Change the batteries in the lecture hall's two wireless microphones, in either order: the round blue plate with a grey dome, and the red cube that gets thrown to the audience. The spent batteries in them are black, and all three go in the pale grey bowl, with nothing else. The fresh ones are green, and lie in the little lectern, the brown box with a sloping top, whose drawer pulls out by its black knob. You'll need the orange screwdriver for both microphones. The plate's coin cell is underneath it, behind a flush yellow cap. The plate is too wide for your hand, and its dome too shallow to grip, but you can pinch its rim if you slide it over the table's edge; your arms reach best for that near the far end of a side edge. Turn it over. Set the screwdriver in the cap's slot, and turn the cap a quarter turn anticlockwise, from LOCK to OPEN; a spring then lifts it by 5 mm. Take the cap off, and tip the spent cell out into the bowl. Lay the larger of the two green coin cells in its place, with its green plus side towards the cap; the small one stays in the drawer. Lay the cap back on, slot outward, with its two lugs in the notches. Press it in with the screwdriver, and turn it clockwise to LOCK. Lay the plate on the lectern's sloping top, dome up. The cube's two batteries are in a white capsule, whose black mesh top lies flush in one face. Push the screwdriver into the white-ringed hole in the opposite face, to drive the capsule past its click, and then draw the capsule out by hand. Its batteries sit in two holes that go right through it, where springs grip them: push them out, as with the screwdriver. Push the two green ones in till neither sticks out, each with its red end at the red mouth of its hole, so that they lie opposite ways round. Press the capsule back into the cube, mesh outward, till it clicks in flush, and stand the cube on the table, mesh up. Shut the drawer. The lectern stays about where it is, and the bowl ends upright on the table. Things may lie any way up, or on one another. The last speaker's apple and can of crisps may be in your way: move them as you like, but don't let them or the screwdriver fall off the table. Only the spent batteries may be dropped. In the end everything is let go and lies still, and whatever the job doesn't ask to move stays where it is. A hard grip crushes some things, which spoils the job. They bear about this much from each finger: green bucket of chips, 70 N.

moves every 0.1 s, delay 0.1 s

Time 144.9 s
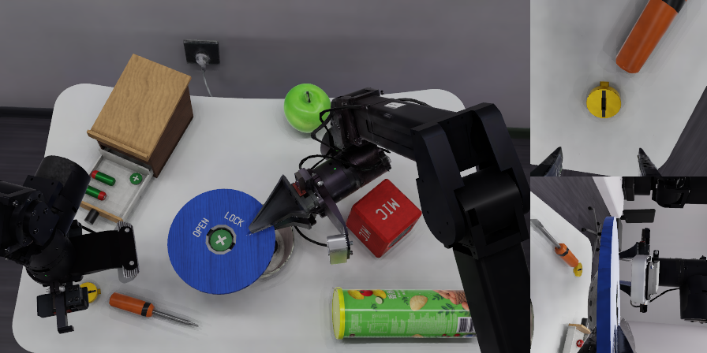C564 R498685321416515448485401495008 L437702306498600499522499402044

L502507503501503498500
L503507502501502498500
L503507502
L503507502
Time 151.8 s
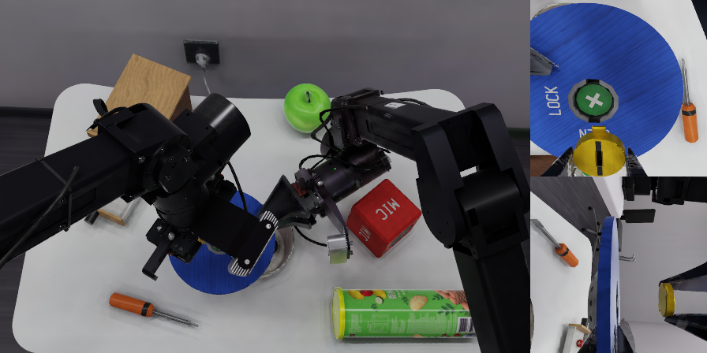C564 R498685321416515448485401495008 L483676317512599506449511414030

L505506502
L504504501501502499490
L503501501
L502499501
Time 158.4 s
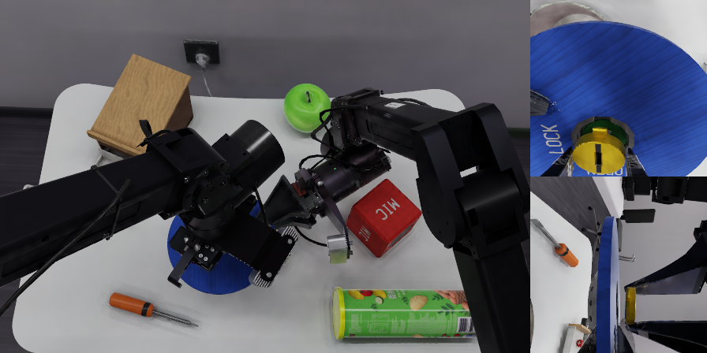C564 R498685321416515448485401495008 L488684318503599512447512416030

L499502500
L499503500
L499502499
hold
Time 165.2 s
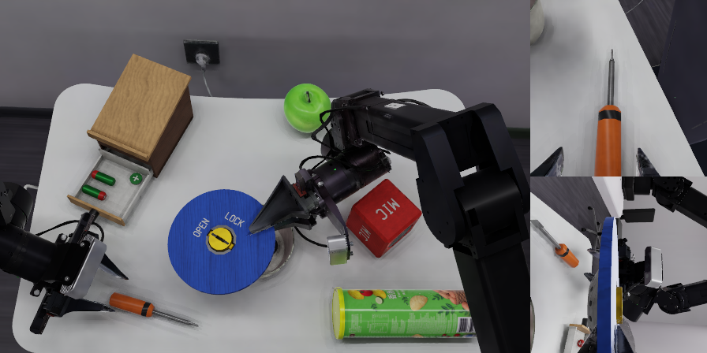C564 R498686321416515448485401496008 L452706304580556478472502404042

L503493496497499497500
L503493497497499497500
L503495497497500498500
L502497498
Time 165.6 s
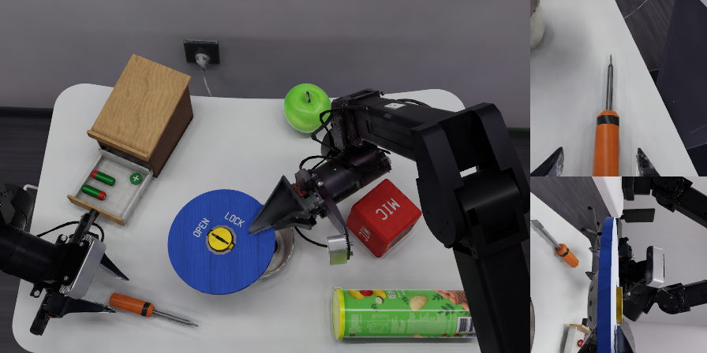C564 R498686321416515448485401496008 L453705303581554477472500404042

L501498499
hold
hold
hold
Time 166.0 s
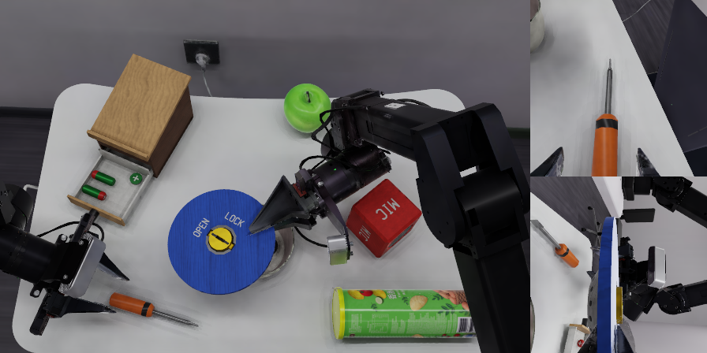C564 R498686321416515448485401496008 L453704303581553477472500404042

hold
L502504499
L503507498
L505513498
L507516499
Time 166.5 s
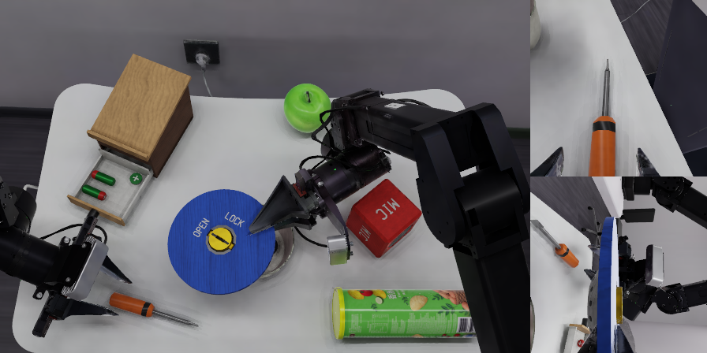C564 R498686321416515448485401496008 L454706302581553476472500404042

L506516500
L504513501
L503511501
L503509501
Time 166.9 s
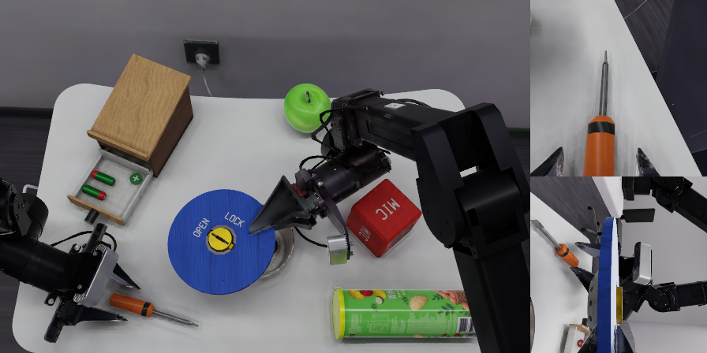C564 R498686321416515448485401496008 L456711301581553476472500404042

L502508501
L501507501
L501507501
L502507501
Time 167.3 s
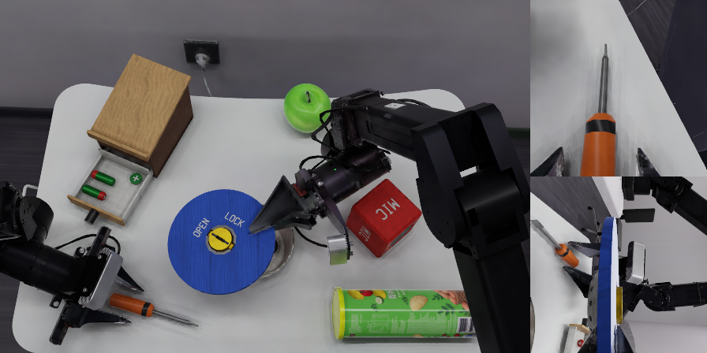C564 R498686321416515448485401496008 L457714301581553476472500404042

L501505501
L500502501
hold
hold
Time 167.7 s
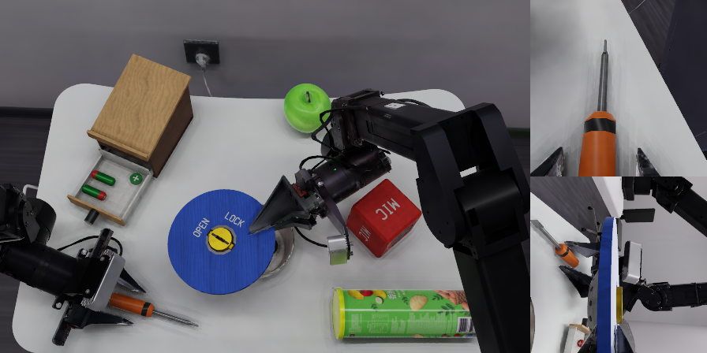C564 R498686321416515448485401496008 L457715301581553476472500404042

L500501501501499500460
L500501501501499500460
L500500501500499500473
L500500501500500500481
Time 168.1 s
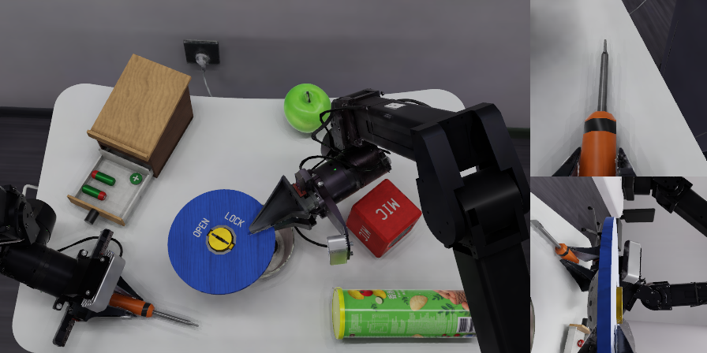C564 R498686321416515448485401496008 L457716301581553476472500404020

L500500501500500500481
L500500500500500500481
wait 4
L500491500
L500482500
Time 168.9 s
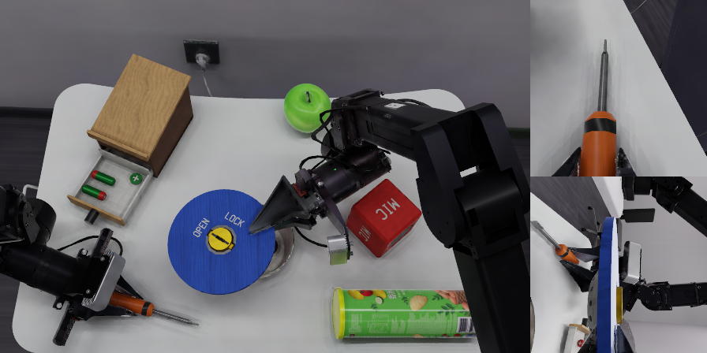C564 R498686321416515448485401496008 L457715301581553477472500404020

L502470498501500502490
L503464496502500505490
L504464496502500506490
R501501499500499499492 L504466495502500509490
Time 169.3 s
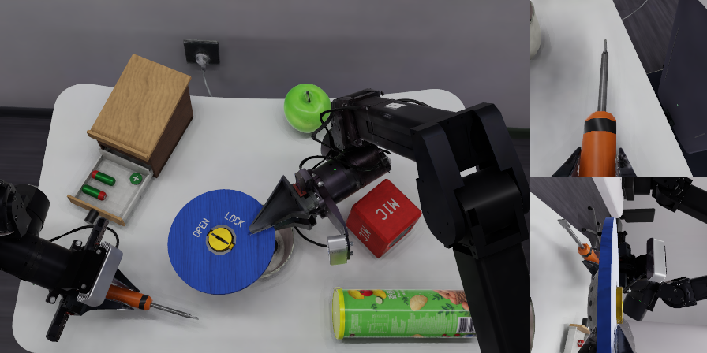C564 R498686321416515448485401496008 L458703301580557479472503404020

R502503498 L506466493503500512490
R503503497500498499492 L506466493504499513490
R503505494500497497492 L506467494505499513490
R504507492500496496492 L506467494505499514490
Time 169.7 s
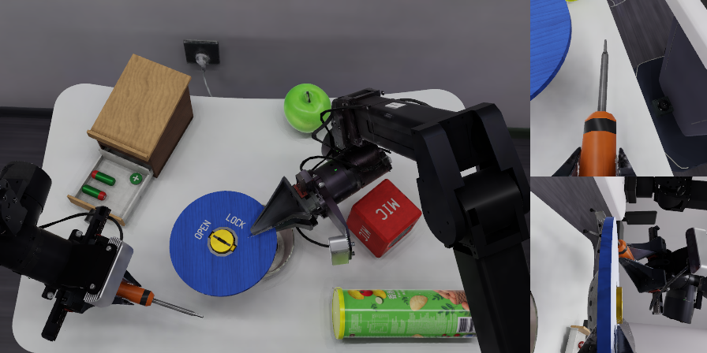C564 R499686321417517447484401495008 L461689299571568483471506404020

R504509491500496495492 L506466495505498514490
R502509492500496495492 L506466496505498514490
R501511492500496495492 L506466497505498514490
R501511493500496495492 L505468498506498514490
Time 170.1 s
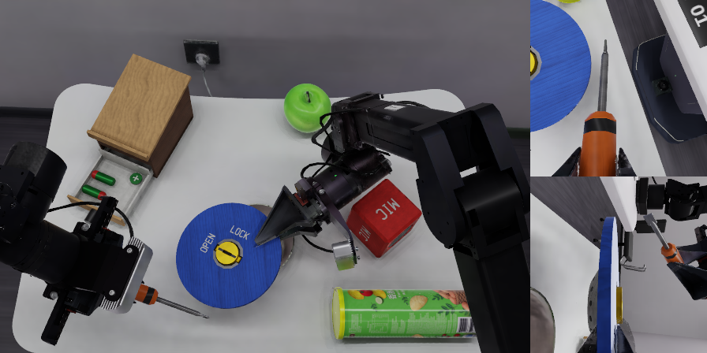C564 R500689318421521443478403494008 L464676297559580488470509405020

R501510494500496496492 L509471503508498516490
R501510495500497497492 L514473508509497518490
R500507496 L517475514510497519490
R500506497 L518478517510496520490
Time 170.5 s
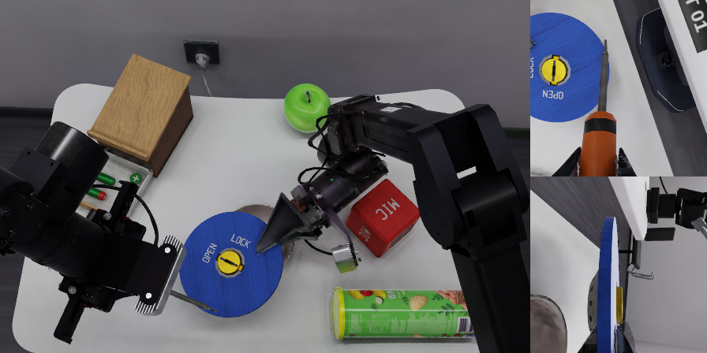C564 R501692316424525440475404491008 L470664297541591496467511406020

R500504498 L517481518511497521490
R500504498 L517480517511497520490
R500504498 L512485515511497520490
R500504498 L507490513512497520490
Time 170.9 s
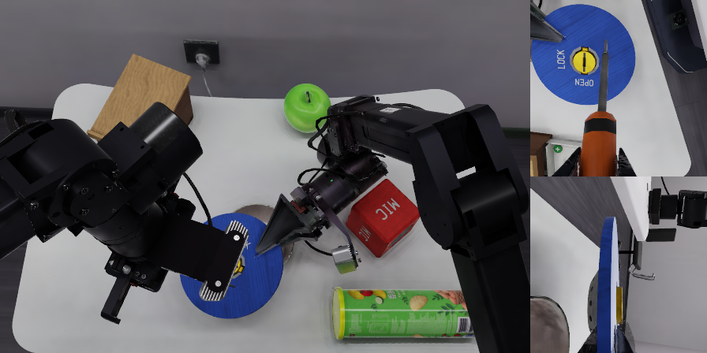C564 R501692316424526440474404491008 L478657303517598507464513407020

R500502499 L503494511512498520490
L502494511512498519490
L501495510512499519490
L501495510513499519490
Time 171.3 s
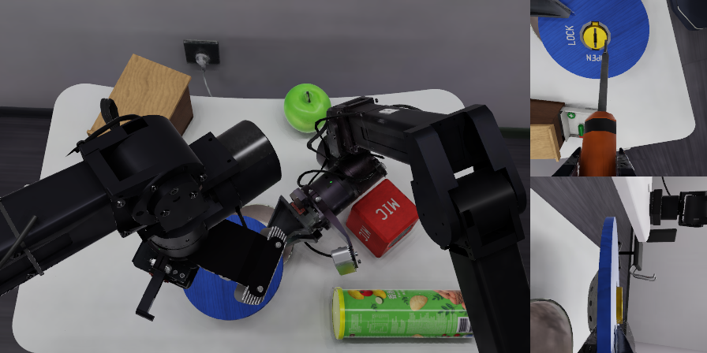C564 R501693316425526439474404492008 L481655305492598517461513409020

L503500510512499516490
L504505511511499513490
L504510510508499507490
L504511508506499503490
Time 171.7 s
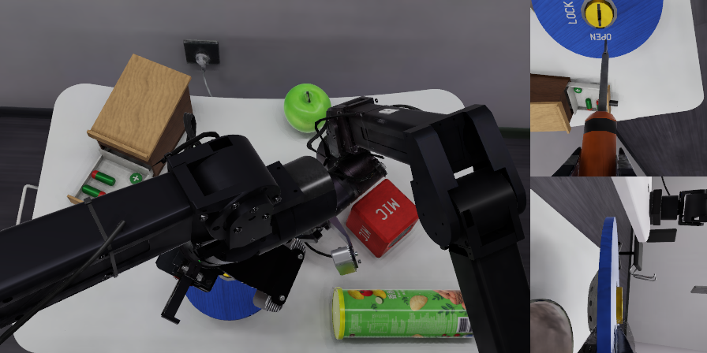C564 R501693316425525439474404492008 L482658307473593526458514410020

L504510508504500501490
L504509507504500500490
L503506507504500500490
L503503507504500500490
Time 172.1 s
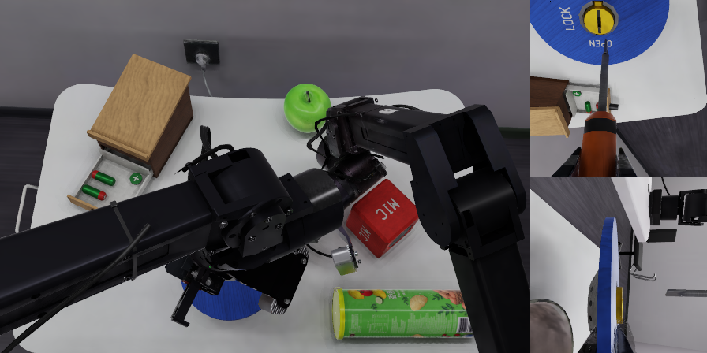C564 R501693316425525439474404492008 L483662307472592527459514410020

L503503507504500500490
L502504507504500500490
L502505507504500501490
L502505507504501501490
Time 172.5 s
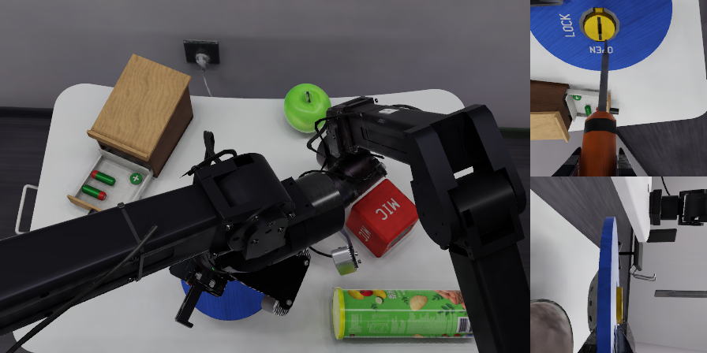C564 R501693316425525439474404492008 L484665307472592527459514410020

L502502506504501500490
L501498506504500500490
L501497506504500500490
L501497506504500500490
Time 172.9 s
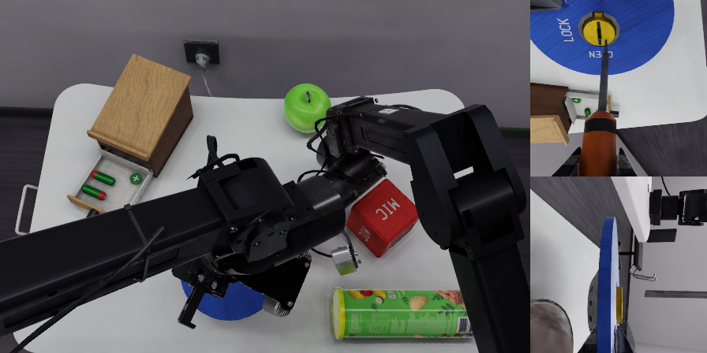C564 R501693316425525439474404492008 L484666308472592527459514410020

L501497506504500500490
L501497506504501500490
L501497505
L500498503
L500498501
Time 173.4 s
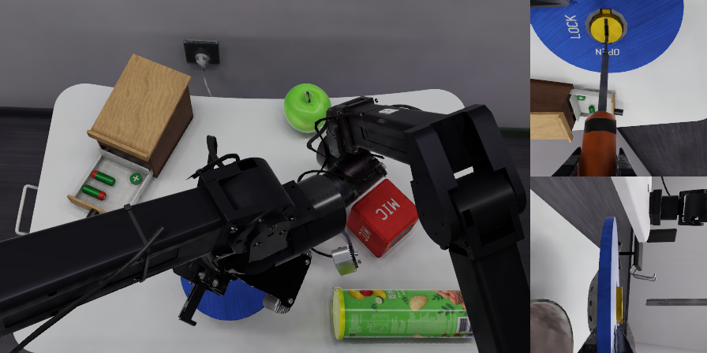C564 R501693316425525439474404492008 L484666309472591530459517410020

hold
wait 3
L500502500
L500504500
L500506501
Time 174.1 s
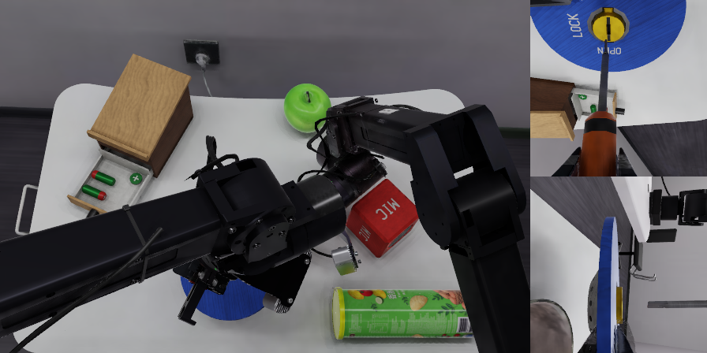C564 R501693316425525439474404492008 L484666309472591531459517411020

L501507501
L501508501
L500507501
L500507501
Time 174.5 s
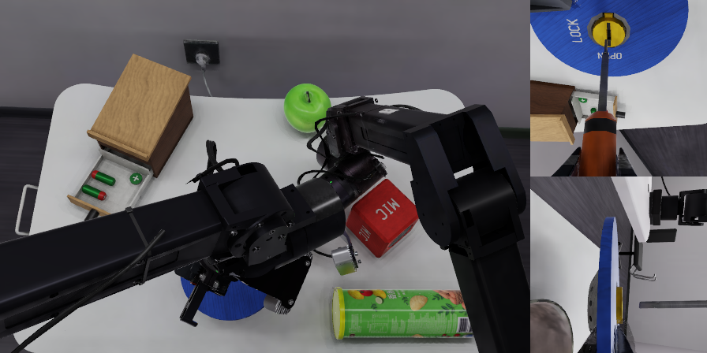C564 R501693316425525439474404492008 L485668309473591531458518411020

L501507501
L500506501
L499504500
L499503500
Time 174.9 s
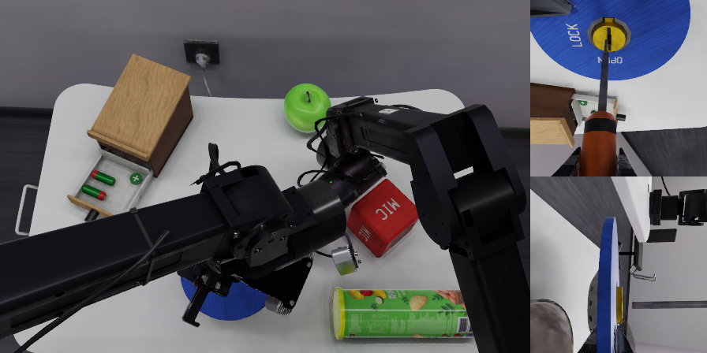C564 R501693316425525439474404492008 L485669309473591531458518411020

L499503500
L499502500
L499502501
L500502501
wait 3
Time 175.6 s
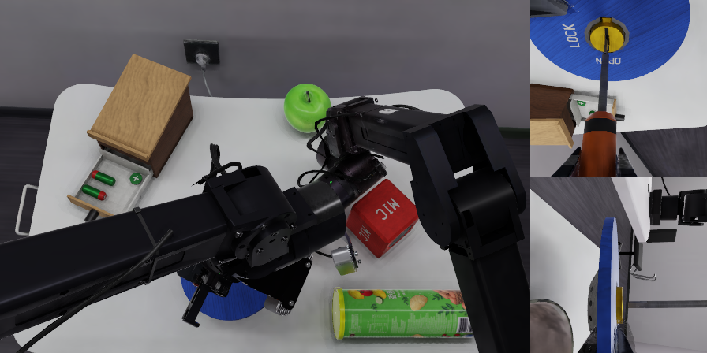C564 R501693316425525439474404492008 L485670309472591531458517411020

hold
L500500500
hold
L500502499
L500504500
L500506500
L501507500
L501506500
L500504500
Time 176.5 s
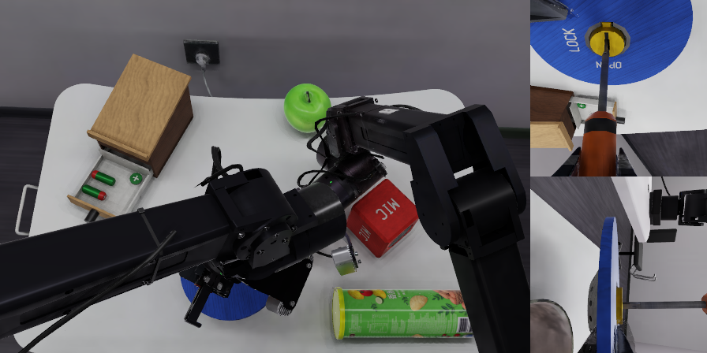C564 R501693316425525439474404492008 L485671310472591531458517411020

L500503499
hold
hold
hold
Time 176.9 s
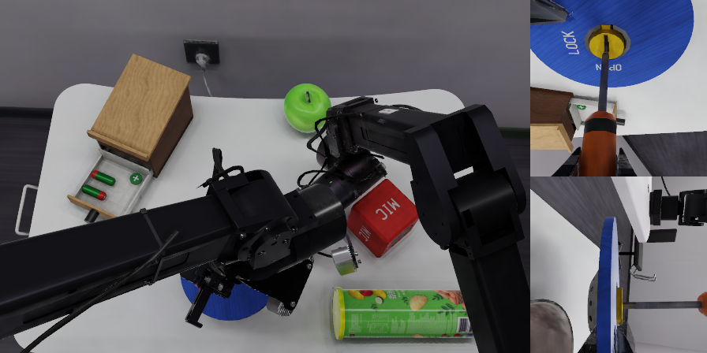C564 R501693316425526439474404492008 L485672310472591531458517411020

L500504500
L501506500
L501505500
L502506500
L502508500
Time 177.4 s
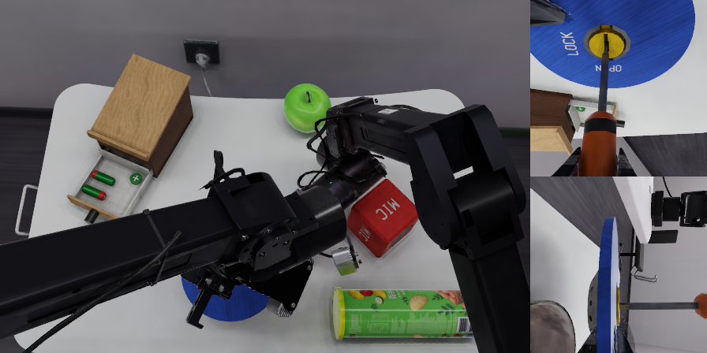C564 R501693316425526439473404492008 L486673310472591531458517411020

L502506500
R499498500 L501504500
R498497500 L501503500
R498498500 L501503500500502501490
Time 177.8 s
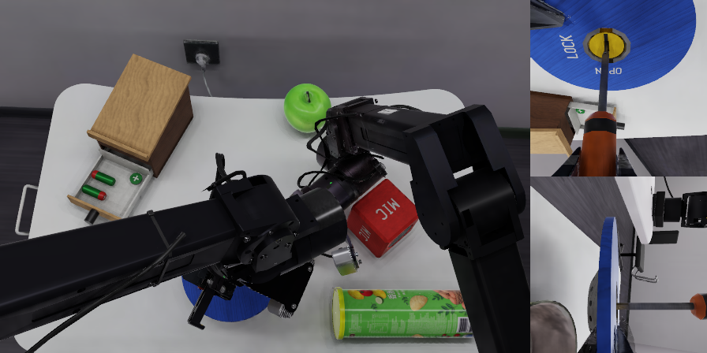C564 R501694316425526439473404491008 L486675310472591531458517411020

R499497500 L501502500501505501490
R498497500 L501502501503512501490
R498497501 L501502501504516501490
R499497501 L501501501504519501490
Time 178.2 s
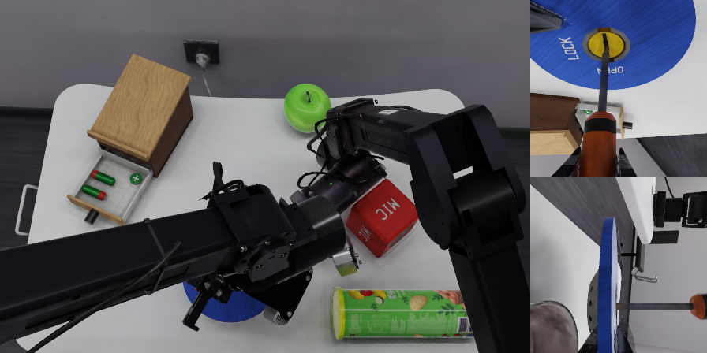C564 R501694316425527439473404491008 L486675310474590536450519416020

R499497500 L501501501504520501490
R499497500 L502501501504520502490
R499497500 L502501501504520502490
R499497501 L501501501505520502490
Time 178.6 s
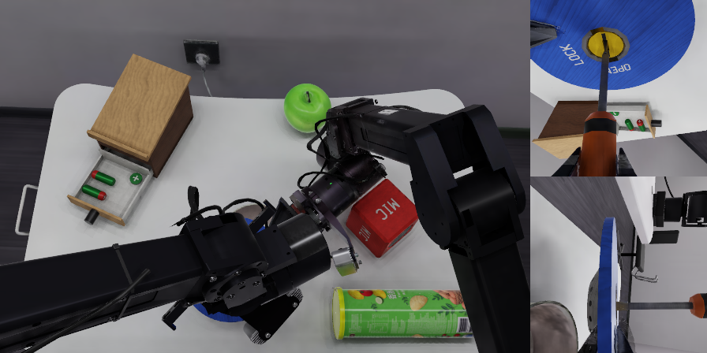C564 R501694316425526439473404491008 L486675310484587547428523434020

R499497501 L501501501504521502490
R499498500 L502502501504521502490
R499498500 L502502500504521502490
L502502500504521502490
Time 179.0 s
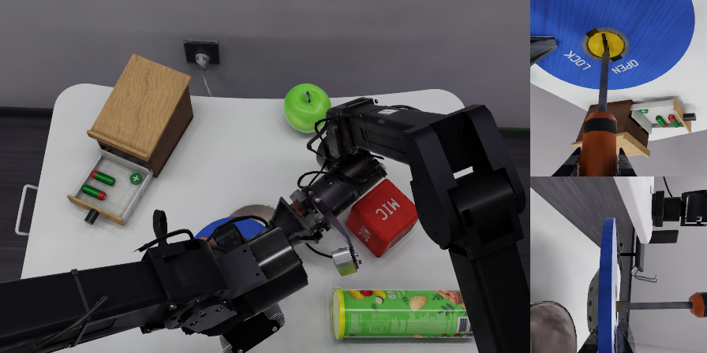C564 R501693316425526439473404492008 L486675310494583555415525453020

R499499501 L502502500504521503490
L503503499504521503490
L502503499503521502490
L502503499503521502490
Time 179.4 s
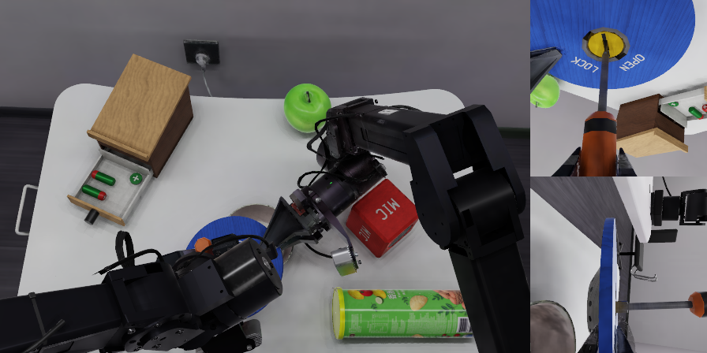C564 R501693316425526439474404492008 L486674311508579561405524481020

L502504499503521502490
L502504499503521503490
L502504498503521503490
L502504498504522503490
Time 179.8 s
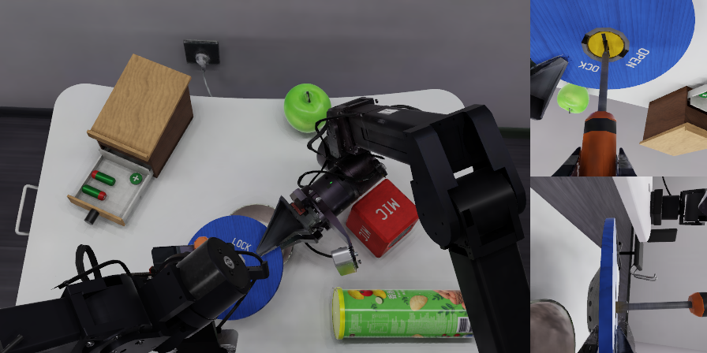C564 R501693316425526439474404492008 L486674311520576562403523503020

L502504498504522503490
L502504498503522503490
L502504497503522503490
L502504497504522503490
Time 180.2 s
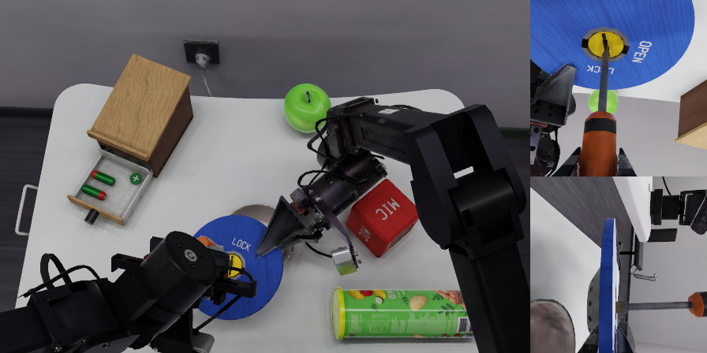C564 R501693316425526439474404492008 L486674311536573559407520532020

L502505497504521503490
L501505497503517503490
L501504497502513502490
L500504497500507502490
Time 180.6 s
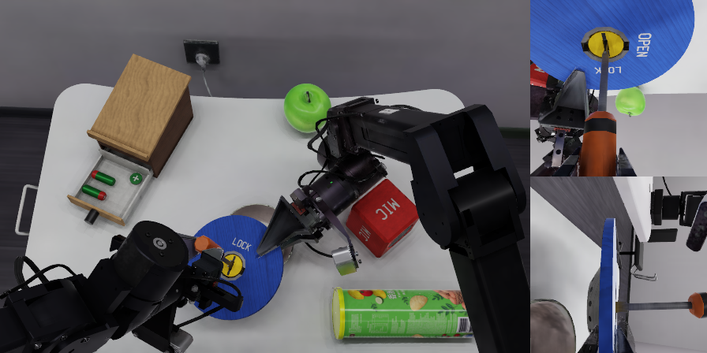C564 R501693316425526439474404492008 L487674311545571554415516550020

L500505497499504501490
L500505497
L499505497
L499505498
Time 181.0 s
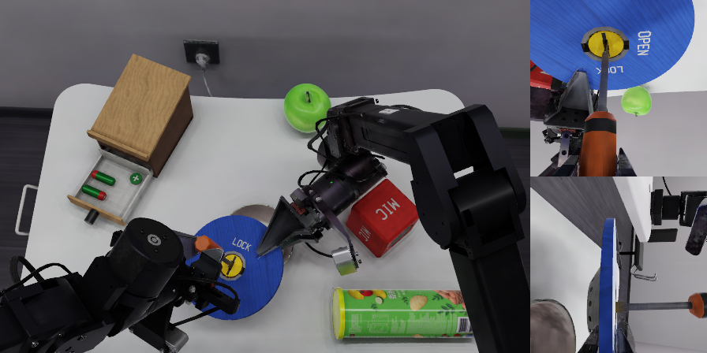C564 R501693316425526439474404492008 L487674311547571553417515553020

L499505498
L499505498
L499505497
L500503498499498501490
L500502498498496501490
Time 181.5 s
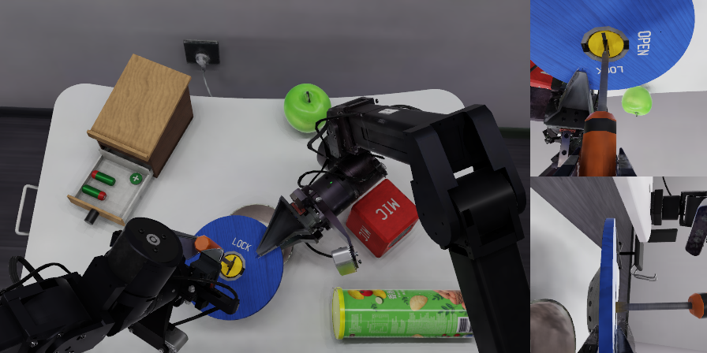C564 R501693316425526439474404492008 L487674311547571553417515553020

L499501500497493500490
L499499501496491500490
L498496501497493500490
L498495500499496500490
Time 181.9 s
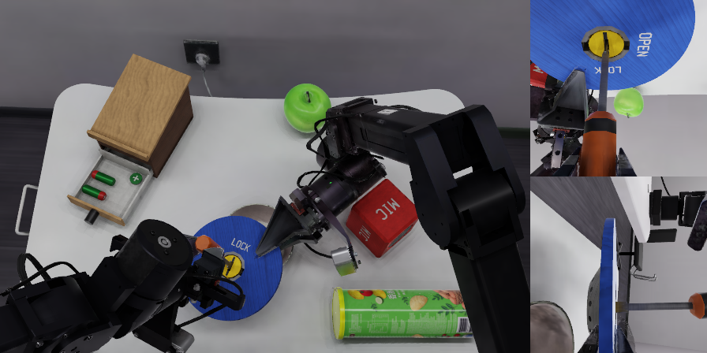C564 R501693316425525439474404493008 L486673311542572555413516546020

R502502500 L497490499
R503503500 L497486499
R504505500502499498492 L497486499
R506507500503498497492 L499487499
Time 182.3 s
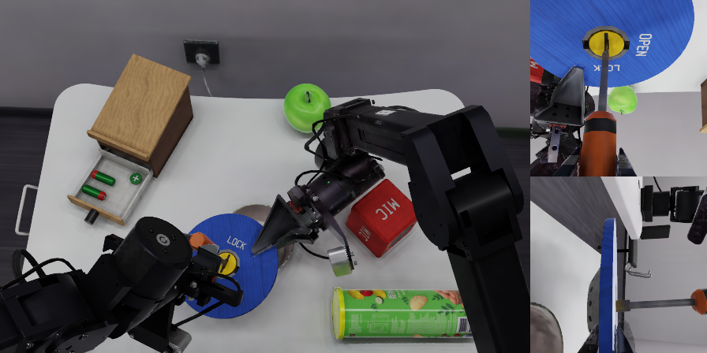C564 R499691316423522440476403496008 L485670311540573555411515544020

R506508501503498497492 L501491499
R505507500502498497492 L502493500
R503504499 L502495501
R501502499 L503495501
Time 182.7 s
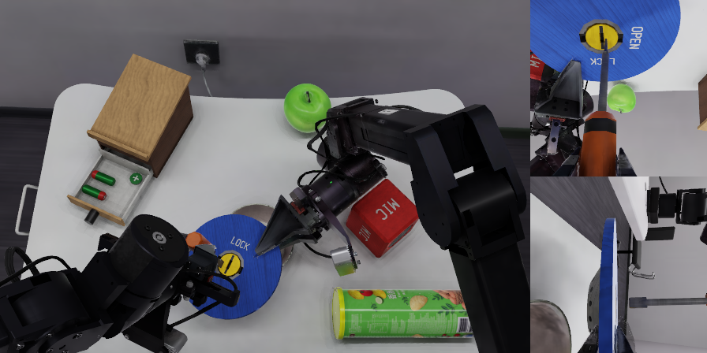C564 R501693316424525440474404493008 L484669311539574555411515544020

L503494501
L503494501
L503496500
L502498500
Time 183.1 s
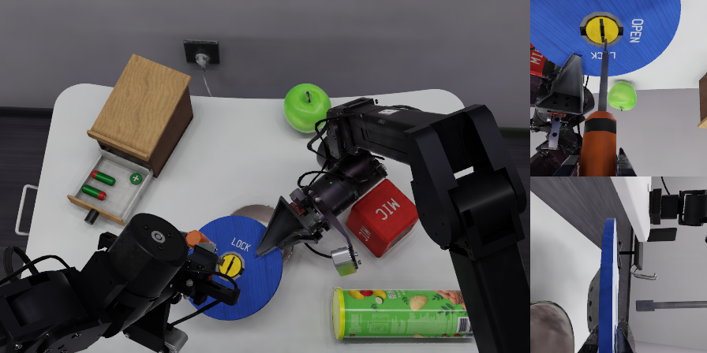C564 R501693316424525440473404493008 L484668311540573555411515544020

L502498500
L501498500
L501499501
hold
hold
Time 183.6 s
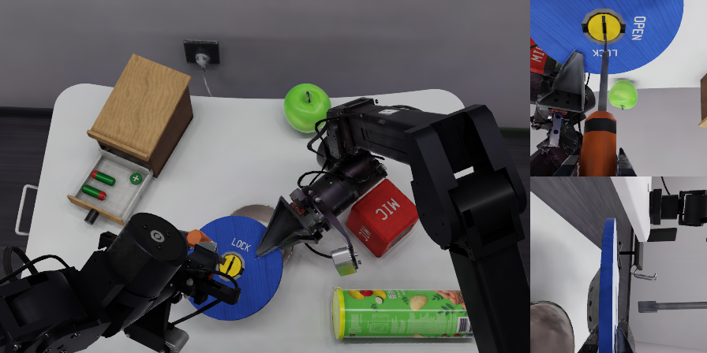C564 R501693316425525439473404493008 L485668311541573555412516544020

hold
hold
R499498502504499501492 L498495499
R497496504507498501492 L497489499
R495492508513496503492 L496486498496499499490
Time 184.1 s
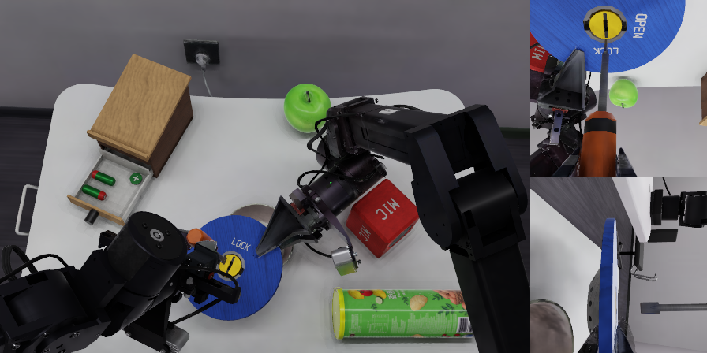C564 R501692316425527440474404490008 L485666311541572556412516544020

R494489511517495504492 L495486497492498498490
R493488513520495504492 L495492496486495497490
R493488514521495504492 L497499496482493496490
R492488514522494505492 L498504495480493496490
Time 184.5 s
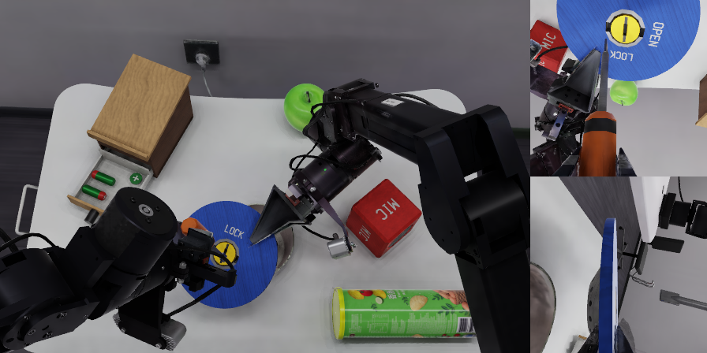C564 R498688320427536442479407469008 L484660311542576550411525538020

R493488514522494505492 L498504495479493496490
R492488514521494505492 L499503495479493495490
R492487514521494505492 L499503494479493495490
R492487514522494505492 L499502493479493495490
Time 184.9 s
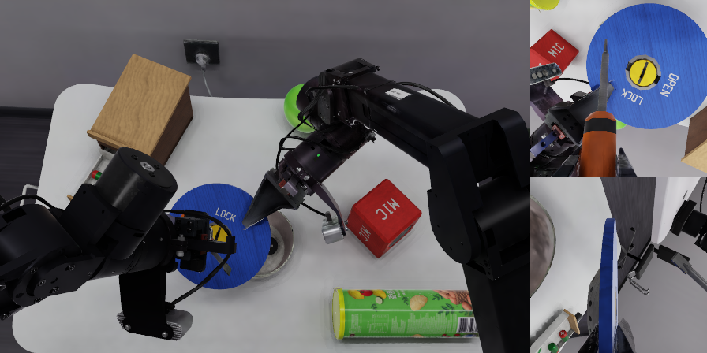C564 R496684324430547447487418445008 L484661311544583534410539521020

R492487515523494505492 L499502493479493495490
R491486516523494506492 L500502493479493495490
R491486517522494506492 L500502493479493495490
R491486517523494506492 L500501493479493494490
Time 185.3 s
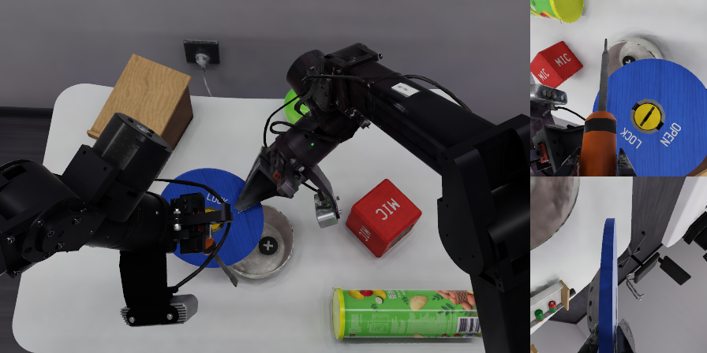C564 R493679329431556455496435425008 L484661311547586519412548501020

R491486516523494506492 L500500493479493494490
R491487517524494505492 L500500492478493494490
R491489517524495505492 L501500492478493494490
R492492518524496505492 L501500491478493494490
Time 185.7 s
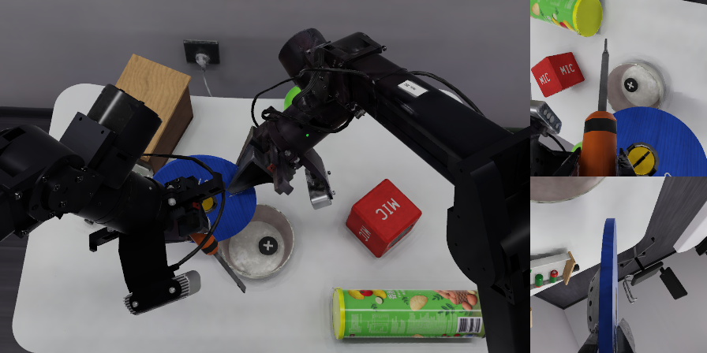C564 R491675333430563466504456410008 L484660310553585503417553480020

R492494518524496504492 L501499491478494494490
R491496518525497503492 L501498491478493494490
R491495518526497504492 L501498492478493494490
R490494520526497504492 L501497492478493493490
